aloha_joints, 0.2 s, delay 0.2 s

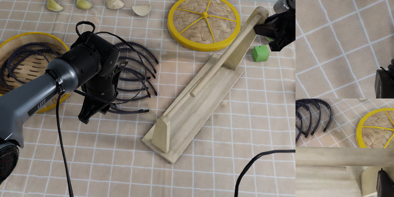R joints -4 126 -118 50 66 -77, 543 -187 194, 41 67 -62, 86 -51 2, 11. L joints -24 112 -87 5 68 -95, 365 149 72, 5 6 -100, 93 -37 2, 5. Camera 6 0 753, 50 6 -86, 12 -99 0
[-0.422, 1.953, -1.526, 0.087, 1.183, -1.658, 0.05, -0.073, 2.200, -2.065, 0.870, 1.158, -1.342, 0.11]

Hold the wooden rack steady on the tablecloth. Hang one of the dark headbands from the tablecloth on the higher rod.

[-0.431, 1.910, -1.572, 0.086, 1.256, -1.649, 0.00, -0.073, 2.200, -2.065, 0.870, 1.158, -1.342, 0.06]
